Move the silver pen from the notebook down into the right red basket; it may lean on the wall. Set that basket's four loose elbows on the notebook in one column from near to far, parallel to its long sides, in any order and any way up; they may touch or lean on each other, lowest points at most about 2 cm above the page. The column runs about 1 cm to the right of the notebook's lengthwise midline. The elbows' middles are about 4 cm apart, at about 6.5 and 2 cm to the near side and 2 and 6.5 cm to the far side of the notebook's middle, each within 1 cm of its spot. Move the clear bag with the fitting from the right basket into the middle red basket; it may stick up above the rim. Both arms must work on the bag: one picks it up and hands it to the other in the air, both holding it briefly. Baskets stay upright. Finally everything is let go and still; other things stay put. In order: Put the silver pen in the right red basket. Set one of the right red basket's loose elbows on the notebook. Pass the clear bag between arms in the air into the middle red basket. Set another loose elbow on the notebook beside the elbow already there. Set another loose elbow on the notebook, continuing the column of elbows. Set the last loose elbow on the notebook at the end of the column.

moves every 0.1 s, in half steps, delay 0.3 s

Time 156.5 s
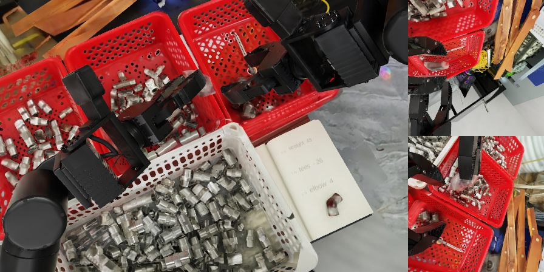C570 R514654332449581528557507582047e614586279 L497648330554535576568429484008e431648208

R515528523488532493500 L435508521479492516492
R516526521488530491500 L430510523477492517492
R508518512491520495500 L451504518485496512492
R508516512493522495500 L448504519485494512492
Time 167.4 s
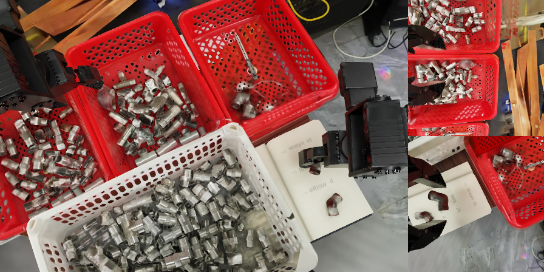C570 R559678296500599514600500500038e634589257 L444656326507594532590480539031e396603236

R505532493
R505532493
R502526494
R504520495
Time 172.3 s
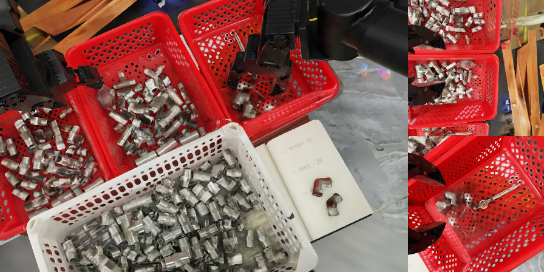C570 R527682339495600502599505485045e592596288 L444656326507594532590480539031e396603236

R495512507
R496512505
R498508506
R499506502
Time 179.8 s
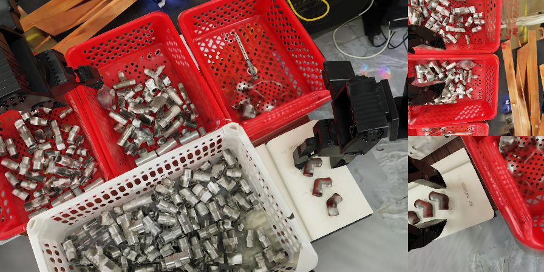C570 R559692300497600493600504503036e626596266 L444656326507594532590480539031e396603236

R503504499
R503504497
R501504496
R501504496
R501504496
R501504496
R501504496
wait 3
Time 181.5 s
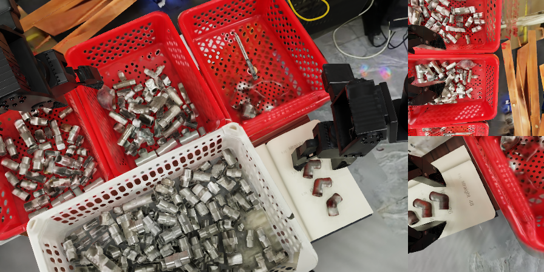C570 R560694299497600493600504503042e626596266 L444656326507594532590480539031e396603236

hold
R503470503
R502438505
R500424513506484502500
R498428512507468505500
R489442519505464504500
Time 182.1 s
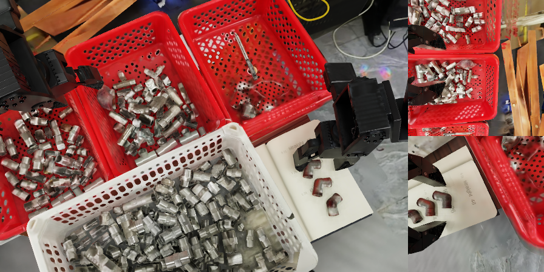C570 R560690299497600492600503502043e626595265 L444656326507594532590480539031e396603236

R480454531507464503500
R469470538507464503500
R466482541506466502500
R457490546506466502500
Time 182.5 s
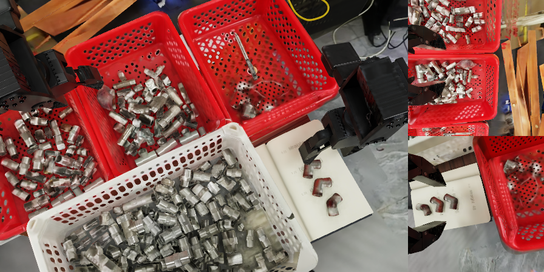C570 R559678301496600494597505524043e626591267 L444656326507594532590480539031e396603236

R453494551507466505500
R451496552505466504500
R453496551506466502500
R449494551505466504500
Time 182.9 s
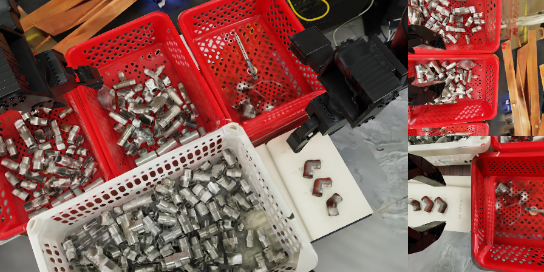C570 R551675309495600497587505550043e616591276 L444656326507594532590480539031e396603236

R450494550505466504500
R448496547505466504500
R445496544502466505500e442480525
R449500539504466506500
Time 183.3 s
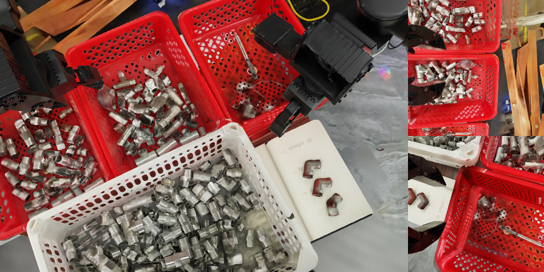C570 R542675319494600500570504571043e602592285 L444656326507594532590480539031e396603236

R455504541507462503500
R457520523505460504500e478460513
R467526513505464504500e486458510
R494524511503476497500
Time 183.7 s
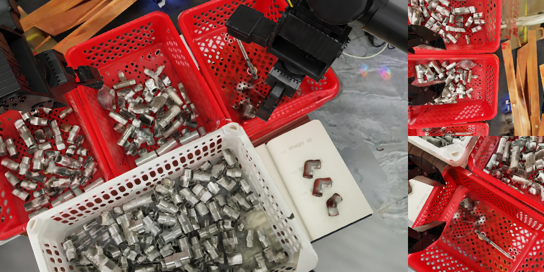C570 R534676329492600502552503585043e592591289 L444656326507594532590480539031e396603236

R499522504503484499500
R493520502502486501500
R498520499500488500500
R496514500502490501500
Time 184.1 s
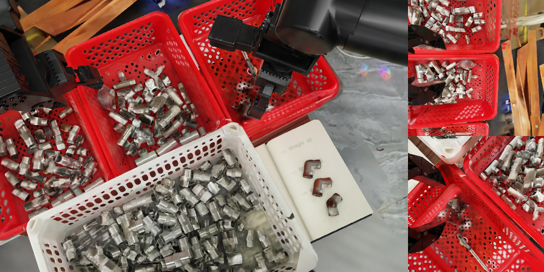C570 R528681332489599502532502595043e589585291 L444656326507594532590480539031e396603236

R496510500502492501500
R496510500502492501500
R497512501502492501500
R496512499500492500500
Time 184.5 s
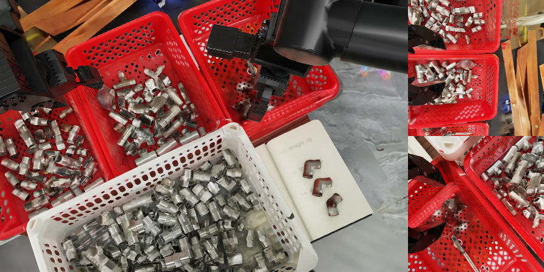C570 R527684332489599502525501597043e589585291 L444656326507594532590480539031e396603236

R498506499
hold
R497498503
R497498503
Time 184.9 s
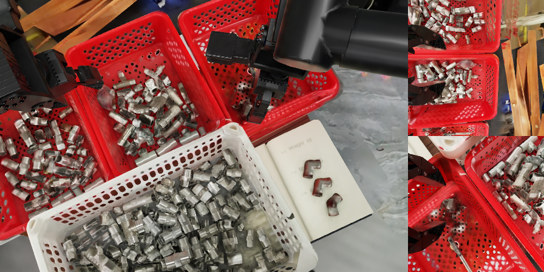C570 R527687332488599502520501598043e589586291 L444656326507594532590480539031e396603236

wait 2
R494516500502496501500
R491530501
R496528494498496499500
R499524497
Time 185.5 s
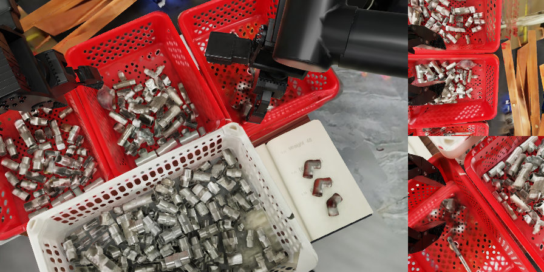C570 R527687332488599502520501598043e588586291 L444656326507594532590480539031e396603236

R497520501
R499522497
R499518497
R498516499
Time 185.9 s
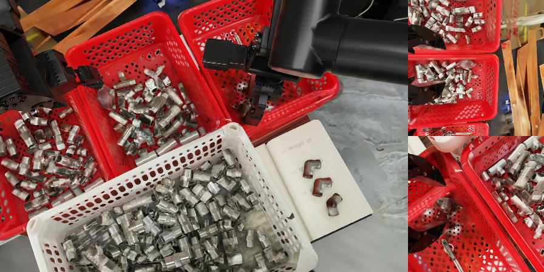C570 R526692333488599502517500599043e586588291 L444656326507594532590480539031e396603236

R498514499
R498514499
R498514499
R500510500
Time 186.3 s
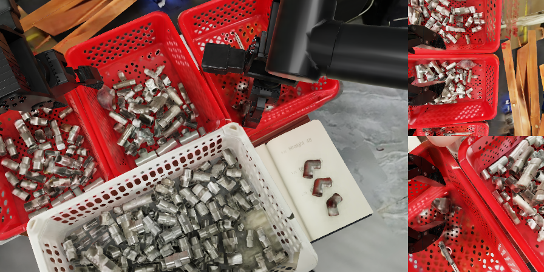C570 R525695333488599502517500599043e585590291 L444656326507594532590480539031e396603236

R501506498
hold
hold
hold
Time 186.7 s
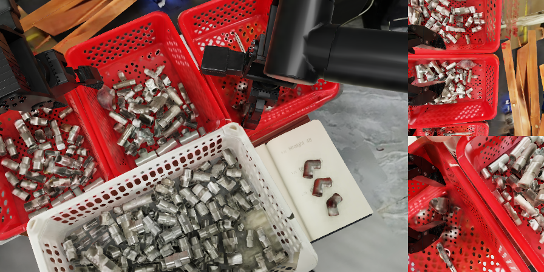C570 R525697333488599502517500599043e585591291 L444656326507594532590480539031e396603236

R499500497500500500460
R498500499500500500460
R500500500500500500465
R500500500500500500465
R500500500499500502465
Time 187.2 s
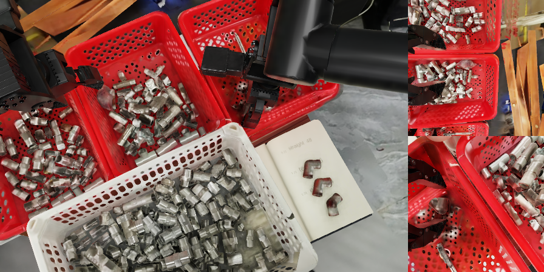C570 R525697333488599502517500599036e585591291 L444656326507594532590480539031e396603236

hold
hold
R505474498
R508446496
R505422504502512501490
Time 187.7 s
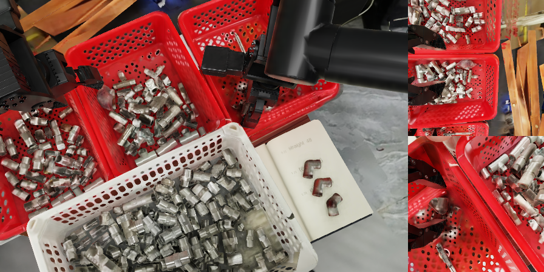C570 R525697333488599502517500599036e585591291 L444656326507594532590480539031e396603236

R500416504502526501490
R510422497502530501490
R517428489502530501490
R531438475502532501490
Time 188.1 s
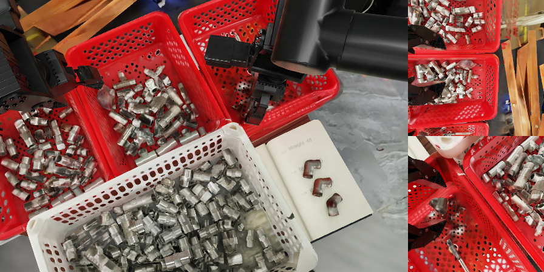C570 R527687331489599502523501597036e589587291 L444656326507594532590480539031e396603236

R536444466501532503490
R523470483499518502490e532496488
R507492503e510486497
R501496503
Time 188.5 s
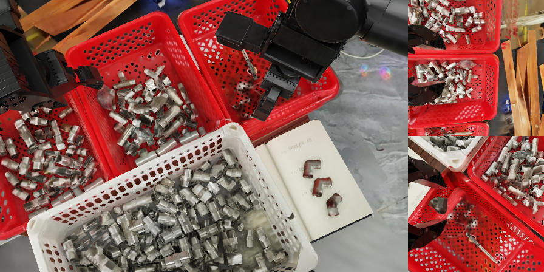C570 R532673327490599506545500589036e593587289 L444656326507594532590480539031e396603236

hold
hold
hold
hold
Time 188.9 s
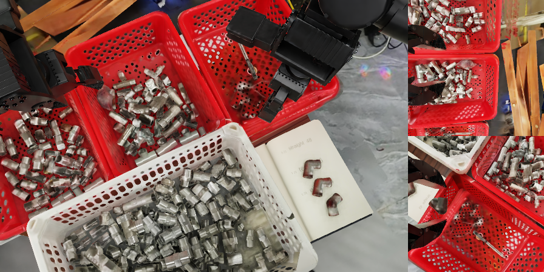C570 R534671326490599506550500587036e597586288 L444656326507594532590480539031e396603236

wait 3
R516500485500510500490
R533500469500520500490
R546506462500530500490
R549508454500534500490e568484466
R548514456498534499490e565486464
R544514461501532498490
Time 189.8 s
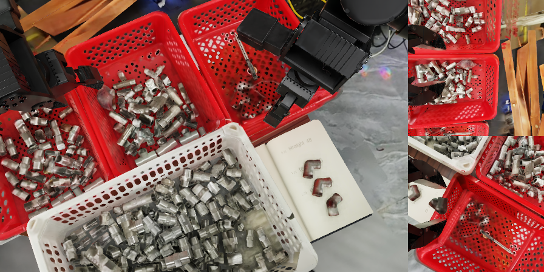C570 R538670322490599507559500581036e603586285 L444656326507594532590480539031e396603236

R540528461501534498490
R538540456498534499490
R524556469496532500490
R513560483497528501490
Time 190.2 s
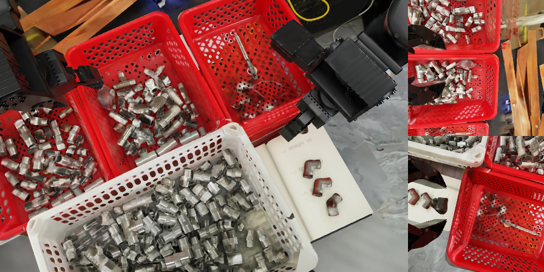C570 R547672314492599510578500563036e616585278 L444656326507594532590480539031e396603236

R508550490498520499490
R505540493498510499490
R500536500500506500490
R498532499
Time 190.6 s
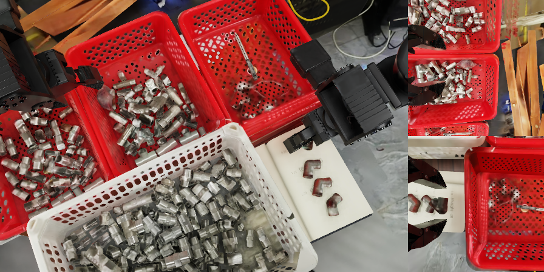C570 R552681310494599511589500546036e621589272 L444656326507594532590480539031e396603236

R499526497
R498520499500502500490
R497518501
R498516499498502499490
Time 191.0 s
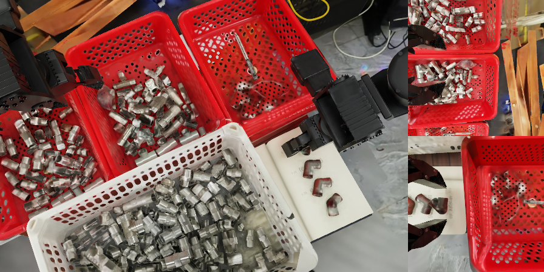C570 R553688310495599511591500541036e621592272 L444656326507594532590480539031e396603236

R498516499
R498516499500502500490
R498516499e499516497
R497510497
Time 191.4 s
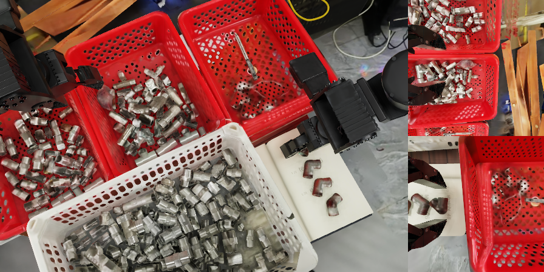C570 R553691310495599511592500539036e621593272 L444656326507594532590480539031e396603236

R496504499
hold
hold
hold
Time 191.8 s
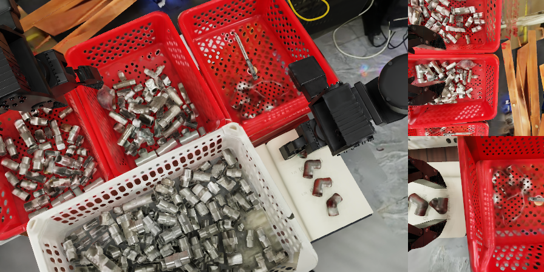C570 R553693310496599511592500538036e620595272 L444656326507594532590480539031e396603236

hold
hold
R500500500500502500530
R500500500500502500530
R500500500500500500527
R500500500500500500513
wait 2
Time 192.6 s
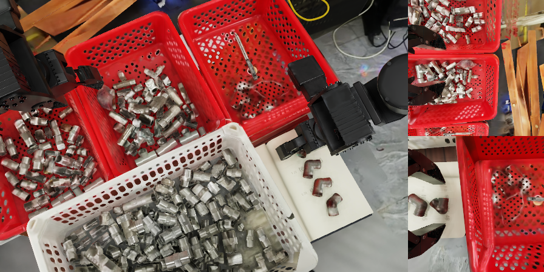C570 R552694310496599511593500538056e620595272 L444656326507594532590480539031e396603236

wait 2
R501472496
R503446493
R512422492
R518412485
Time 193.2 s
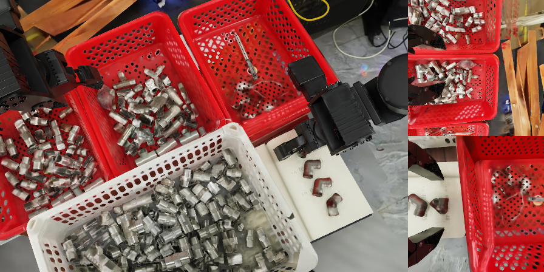C570 R552693309496599511593500538064e621595271 L444656326507594532590480539031e396603236

R523408483
R524410481
R516448491
R504482500
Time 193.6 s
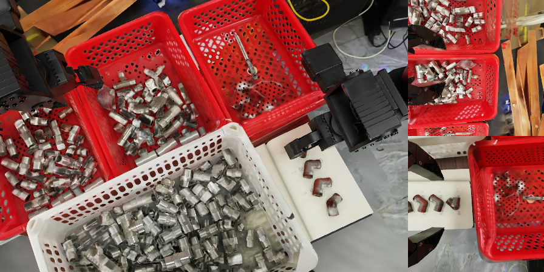C570 R555678306496599510593500537064e625589268 L444656326507594532590480539031e396603236

hold
hold
hold
hold
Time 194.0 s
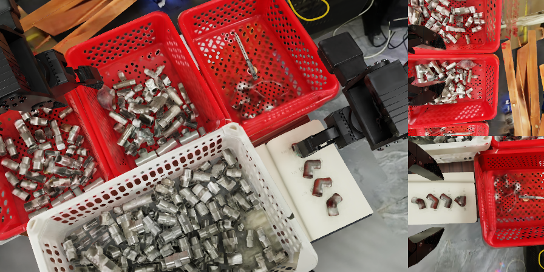C570 R558669305496599511593500538064e629585265 L444656326507594532590480539031e396603236

hold
hold
hold
hold
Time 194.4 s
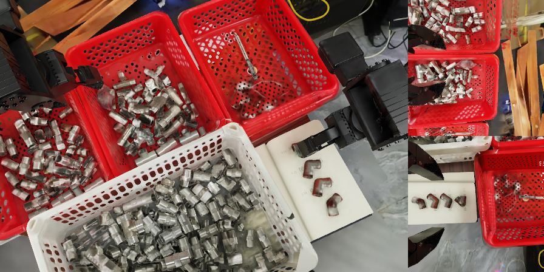C570 R558668305496599511593500538064e629585265 L444656326507594532590480539031e396603236

hold
hold
hold
hold
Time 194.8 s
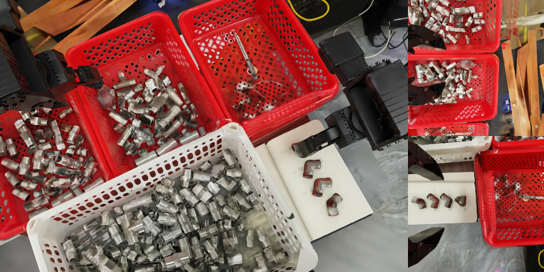C570 R558668304496599511593500538064e629585265 L444656326507594532590480539031e396603236

hold
hold
hold
hold
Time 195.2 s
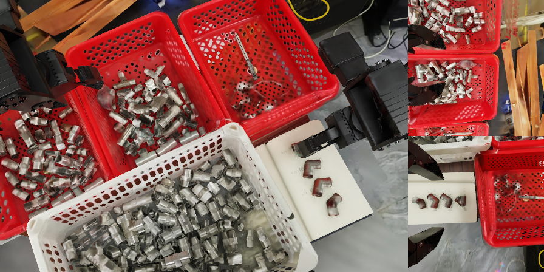C570 R558668304496599511593500538064e629585265 L444656326507594532590480539031e396603236

done
